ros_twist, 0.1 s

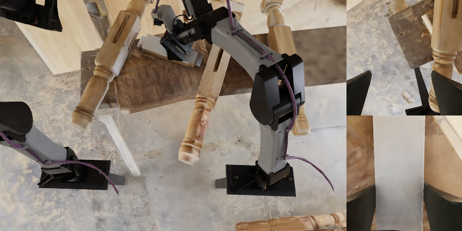R 416 3 125, 19 65 -73, 96 -29 -2, 61. L 365 341 311, 50 -15 -85, -27 -96 1, 87. Camera -44 -12 815, 30 0 -95, 3 -100 1

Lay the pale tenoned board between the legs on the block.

right_twist: {linear: {x: -0.006, y: 0.002, z: -0.003}, angular: {x: 0.00, y: 0.00, z: 0.00}}
right_gripper: {position: 0.020}
left_twist: {linear: {x: 0.000, y: 0.000, z: 0.000}, angular: {x: 0.00, y: 0.00, z: 0.00}}
left_gripper: {position: 0.087}
